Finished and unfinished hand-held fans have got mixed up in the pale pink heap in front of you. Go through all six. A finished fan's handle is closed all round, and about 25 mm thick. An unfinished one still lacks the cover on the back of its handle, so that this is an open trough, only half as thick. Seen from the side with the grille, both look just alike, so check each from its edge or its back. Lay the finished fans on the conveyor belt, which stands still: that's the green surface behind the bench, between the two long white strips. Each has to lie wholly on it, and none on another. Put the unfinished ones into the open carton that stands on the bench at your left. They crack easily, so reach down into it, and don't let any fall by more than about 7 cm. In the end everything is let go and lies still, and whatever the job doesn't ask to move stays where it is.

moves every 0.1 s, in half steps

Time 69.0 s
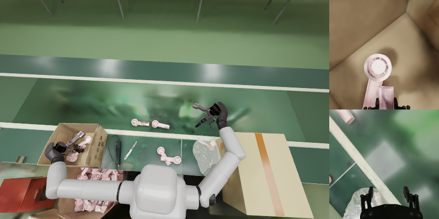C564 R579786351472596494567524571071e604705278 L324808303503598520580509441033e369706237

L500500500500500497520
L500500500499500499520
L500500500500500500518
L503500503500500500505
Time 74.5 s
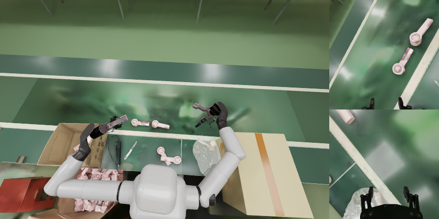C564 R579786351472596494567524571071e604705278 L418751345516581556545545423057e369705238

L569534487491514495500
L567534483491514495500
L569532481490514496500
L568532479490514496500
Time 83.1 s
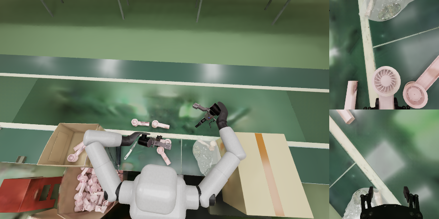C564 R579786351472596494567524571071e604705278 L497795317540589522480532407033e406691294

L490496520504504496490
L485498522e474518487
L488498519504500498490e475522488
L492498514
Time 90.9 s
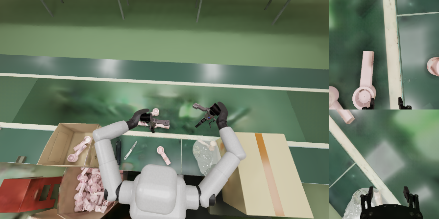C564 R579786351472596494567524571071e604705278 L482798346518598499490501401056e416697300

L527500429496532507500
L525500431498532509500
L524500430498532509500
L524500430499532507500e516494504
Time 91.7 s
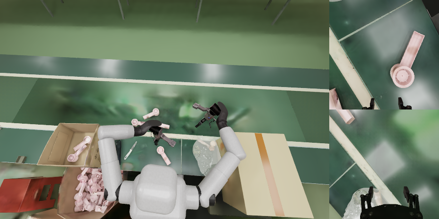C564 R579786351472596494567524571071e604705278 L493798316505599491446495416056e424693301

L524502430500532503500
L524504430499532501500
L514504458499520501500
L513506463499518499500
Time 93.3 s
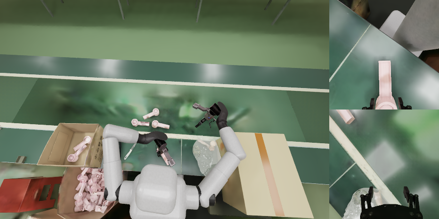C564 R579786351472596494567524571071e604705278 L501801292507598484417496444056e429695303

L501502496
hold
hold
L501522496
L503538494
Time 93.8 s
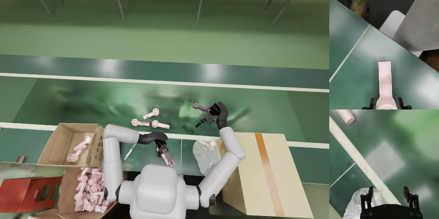C564 R579786351472596494567524571071e604705278 L502802292507598484417497445056e429695303

L501534493
L503526494
L501524496
L501524496
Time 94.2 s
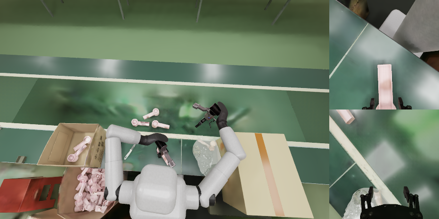C564 R579786351472596494567524571071e604705278 L502809291507598483417496445056e431700304

L500518497
L500516497
L500516497
L501516499
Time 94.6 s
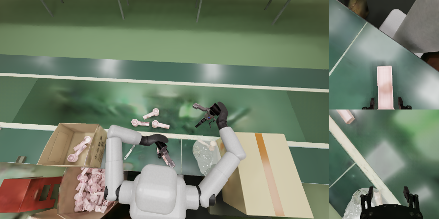C564 R579786351472596494567524571071e604705278 L502812290507598483417496445056e432702304

L501516499
L500512500
L499506499500500500460
L500502500501500499460
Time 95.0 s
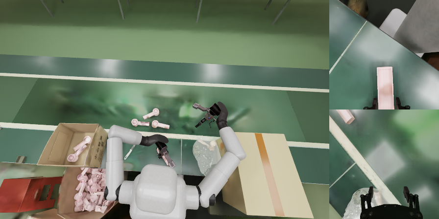C564 R579786351472596494567524571071e604705278 L502813290507598483417496445039e433703304

L500502500500500500460
L499502501500500500468
L499502501500500500468
L499500499500500500468
L499500499
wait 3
L499478501
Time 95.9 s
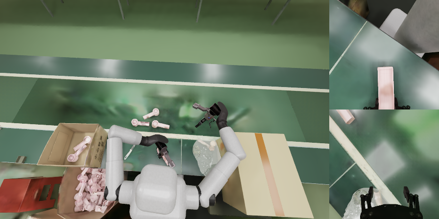C564 R579786351472596494567524571071e604705278 L502813290507598484417497445033e433703304

L500454500
L499428510
L497416519
L489430533501496499490
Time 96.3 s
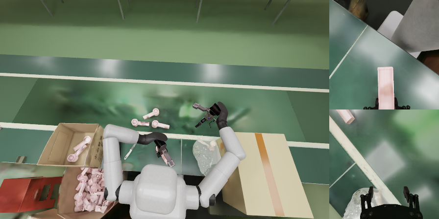C564 R579786351472596494567524571071e604705278 L500801292506598483417495444033e428695303

L483450542
L488474527
L499488513e489500498
L504496501e494506500
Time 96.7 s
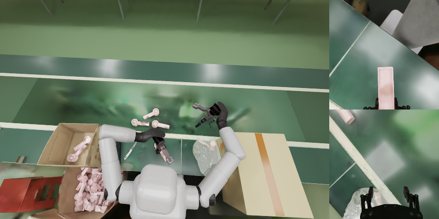C564 R579786351472596494567524571071e604705278 L498796296506598484418496443033e425692301

L506498500
L504496501
L504496501
L503498500
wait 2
L470476518507488495490
L436452537512474492490
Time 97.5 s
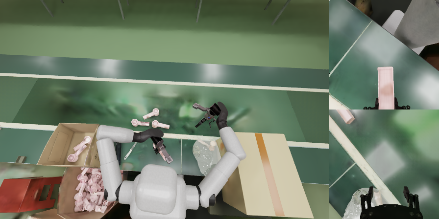C564 R579786351472596494567524571071e604705278 L497795297508599485419498441033e421691301

L419440550514468491490
L417442546514468491490
L417442546515468492490
L420442546515470492490
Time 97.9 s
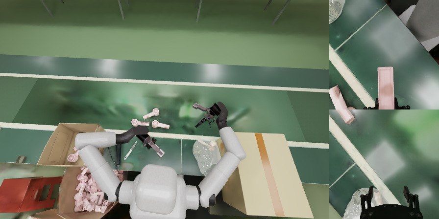C564 R579786351472596494567524571071e604705278 L480783306516599498434509425033e400685288

L419442547514470491490
L419442547514468491490e415514412
L419442547514468491490e424524411
L421440544514470491490
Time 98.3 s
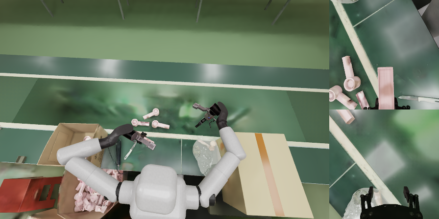C564 R579786351472596494567524571071e604705278 L464772316521597511453520414033e383687271

L418440545517468491490
L417442543517468491490
L417444538515466489490
L415444536515466489490
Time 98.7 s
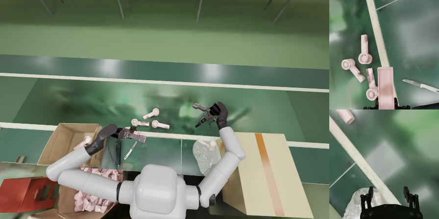C564 R579786351472596494567524571071e604705278 L445759325522593528477533408033e373694252

L422450529514470491490
L433456523512474492490
L440462521512476492490
L440464518512476492490
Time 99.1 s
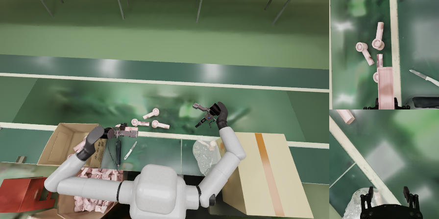C564 R579786351472596494567524571071e604705278 L433751329521590539494541409033e370702242

L436464514512476492490
L437462513512476492490
L438464511511474491490
L437464510511474494490
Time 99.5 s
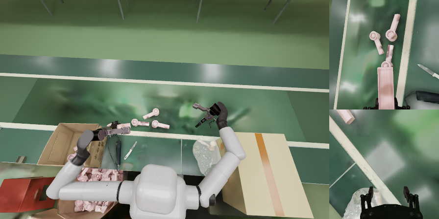C564 R579786351472596494567524571071e604705278 L419743332517585550513548413033e369710233

L434466507511474494490
L435466503512476492490
L434468501512474492490e505518456
L433468499512474492490e505508456
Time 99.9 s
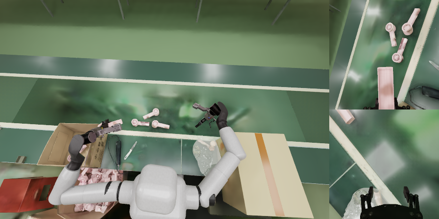C564 R579786351472596494567524571071e604705278 L406736333511579560531555422033e370716226

L430476493511474494490
L430476493510474493490
L430474493510474493490
L430472490510474493490
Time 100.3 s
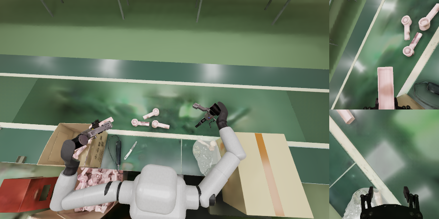C564 R579786351472596494567524571071e604705278 L392731331503575566547558433033e372718220

L432474489510476493490e507494463
L430476485508476494490e505484462
L425484478503474497490
L430486479503476494490
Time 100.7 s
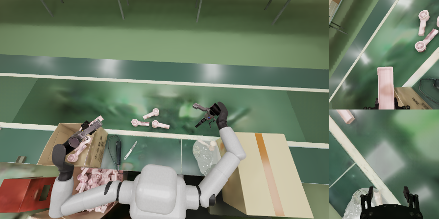C564 R579786351472596494567524571071e604705278 L380727328496572570558559443033e373718214

L432486476500480494490
L431488469497480494490e504478471
L434488469497480494490e504470469
L433498460491480495490
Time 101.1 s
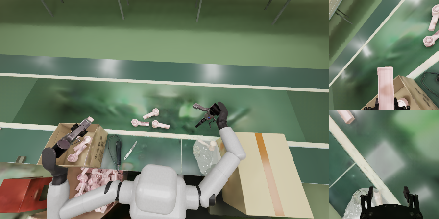C564 R579786351472596494567524571071e604705278 L367724323489572568568556452033e374715209

L437502456490484493490
L439500457488486495490
L441506454488486495490e507458471
L443512453486488495490e510448468
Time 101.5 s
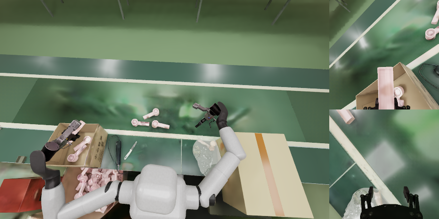C564 R579786351472596494567524571071e604705278 L354724313486578560576548455033e375710205

L440518447481488497490
L450532454480490492490
L457546458481490491490
L462550462481492491490e507456487
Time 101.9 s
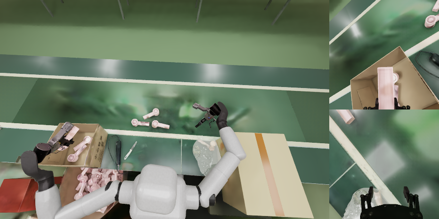C564 R579786351472596494567524571071e604705278 L345731305487586549581538455033e375704203

L475562469483496489490e507452490
L479572473481498491490
L488576478481498491490
L494574486484500491490
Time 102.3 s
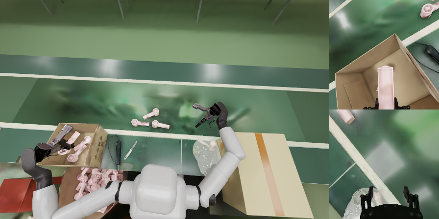C564 R579786351472596494567524571071e604705278 L341744300492592539584527453033e376699203

L498576490484502491490e496472516
L500576489484502491490e497468519
L498578485483502492490
L499580486484502491490
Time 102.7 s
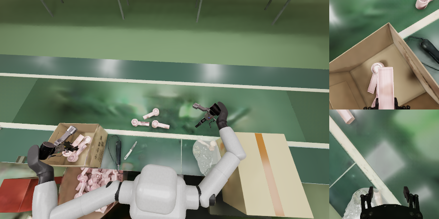C564 R579786351472596494567524571071e604705278 L341758298499596529585517449033e375695207

L500578489485500489490
L500576489485500489490e489488536
L501576490484502491490e489488542
L498578485483502492490
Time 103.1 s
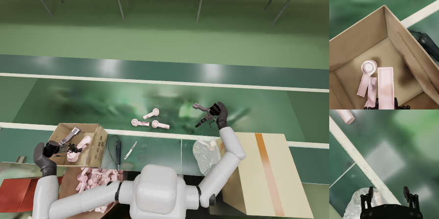C564 R579786351472596494567524571071e604705278 L341773297506598520585506448033e372695214

L500578489484502491490
L498578487484502491490
L501576487485502489490
L501574487485500489490
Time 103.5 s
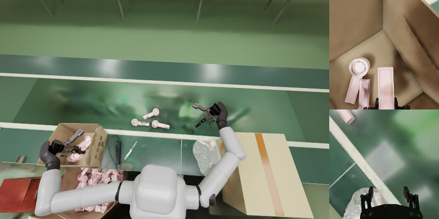C564 R579786351472596494567524571071e604705278 L341788295513599511584495447033e370698222

L500574489486500492490
L500546492491502495490
L501542493494502497490
L500546494494500497490
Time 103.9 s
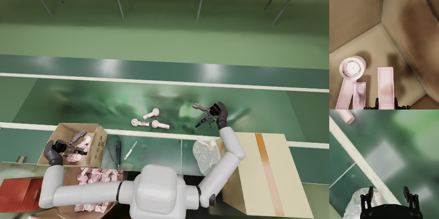C564 R579786351472596494567524571071e604705278 L341798294517598505584489447033e369701229

L501548493494500497490
L498528496
L498524496
L500526497
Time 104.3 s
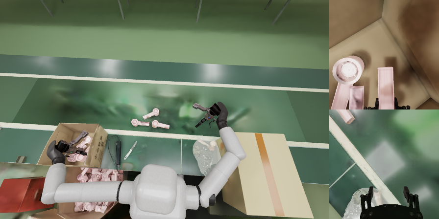C564 R579786351472596494567524571071e604705278 L341803294517598504584487447033e369703232

L501526496
L501520496
L500518497
L500518497
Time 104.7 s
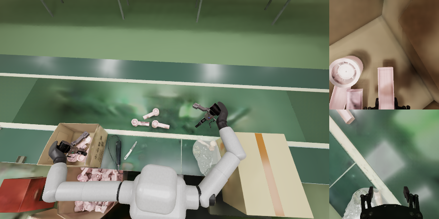C564 R579786351472596494567524571071e604705278 L341807293517598504584487447033e369704234

L500518497
L501518496
L501512496
L500506497
